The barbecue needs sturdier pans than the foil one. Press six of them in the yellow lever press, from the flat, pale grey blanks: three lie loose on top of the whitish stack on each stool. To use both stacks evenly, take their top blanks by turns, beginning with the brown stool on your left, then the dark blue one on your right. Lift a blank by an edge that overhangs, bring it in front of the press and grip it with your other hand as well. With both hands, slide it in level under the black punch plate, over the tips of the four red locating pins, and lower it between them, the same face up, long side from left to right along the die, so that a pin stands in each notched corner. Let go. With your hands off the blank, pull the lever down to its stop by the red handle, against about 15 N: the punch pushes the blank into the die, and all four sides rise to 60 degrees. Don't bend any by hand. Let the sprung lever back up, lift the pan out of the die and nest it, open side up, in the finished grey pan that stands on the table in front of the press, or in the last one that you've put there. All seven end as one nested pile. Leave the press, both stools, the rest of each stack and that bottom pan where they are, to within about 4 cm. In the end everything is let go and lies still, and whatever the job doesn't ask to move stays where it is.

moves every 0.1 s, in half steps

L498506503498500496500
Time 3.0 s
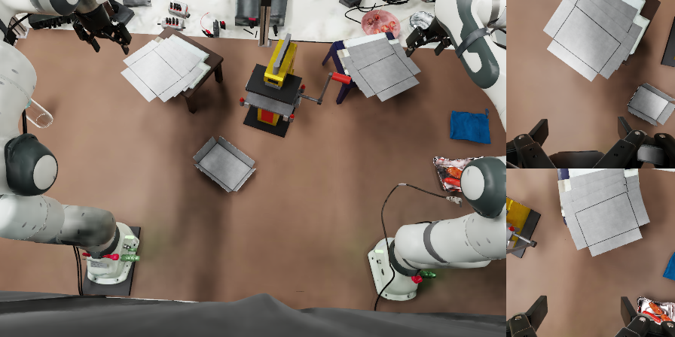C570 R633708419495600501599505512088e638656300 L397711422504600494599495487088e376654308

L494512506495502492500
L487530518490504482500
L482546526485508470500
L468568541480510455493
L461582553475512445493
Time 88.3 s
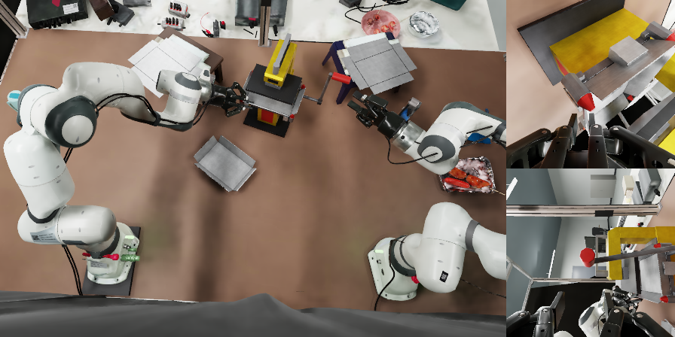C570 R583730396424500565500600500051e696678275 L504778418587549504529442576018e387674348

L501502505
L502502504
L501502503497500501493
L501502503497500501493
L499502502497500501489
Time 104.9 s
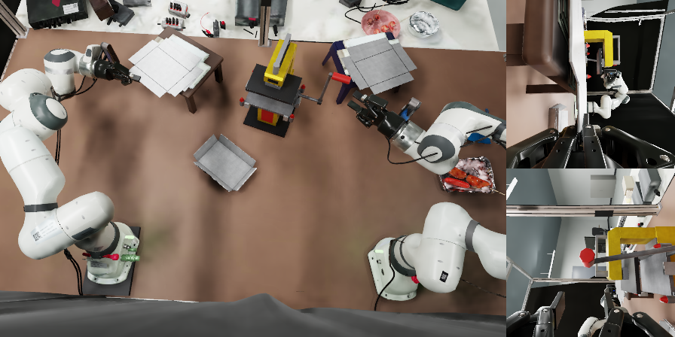C570 R583730396424500565500600500051e696678276 L392780448596500472500400500003e338723366

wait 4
L499496497
L499496497
L499496497
L499498497
L499498497
L499498497
L500498496
L500498496
L500498496
L500498496
L500498496
L500498496
L499498497
L499498497
hold
hold
hold
R493502496498496503500 L499488497
R488504493499494506500 L498478496501500498497
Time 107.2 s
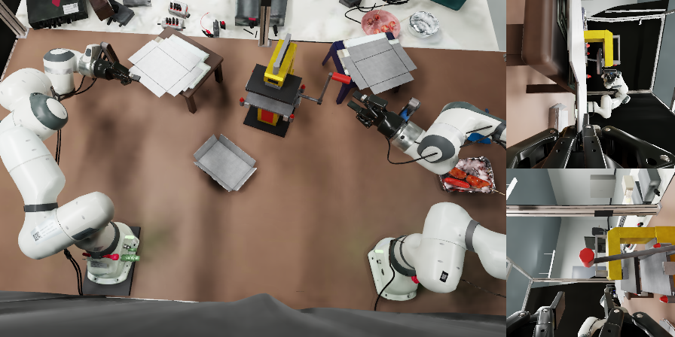C570 R583730396424500565499600500051e696678277 L392780448596500472500400500003e338722366

R469510481496484514500 L498462487503500495497
R452512471495474523500 L498448480504498493497
R423518454494464534500 L510452460504496493497
R403520439493458543500 L520458440504492493497
R389524424496460545500 L544472403504486493497
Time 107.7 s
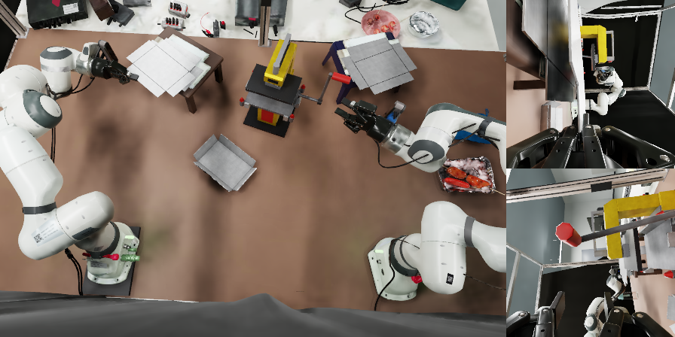C570 R572736391415491552486599495051e698682289 L393773443596498471498400500003e338713363

R383524415500466542500e523568628 L564484375503480495497
R378526403503474530500 L587490340503474499497
R375528397508482519500 L604494308500472500497
R381526396511488502500 L624502276495474501497
R388526402509494489500 L644518239488476500497
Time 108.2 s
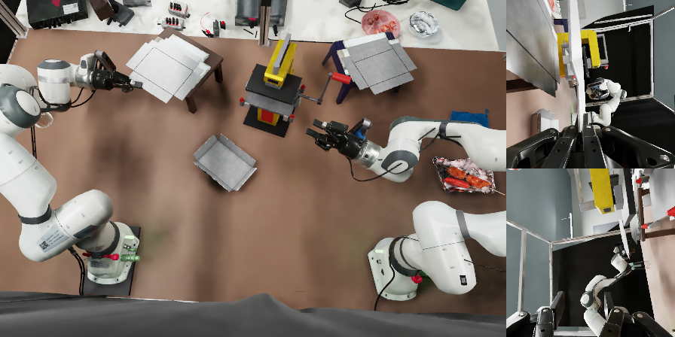C570 R549743375409481538476597492051e695687310 L402766429599499485497401489003e340688351

R396526405507494469500 L667536215482478499497
R403530404504490451500 L682546206479476499497
R415534409502486438500 L695548216479476499497
R425538415501484433500 L697544236480476502497
R440538436500486437500 L694536278487476506497
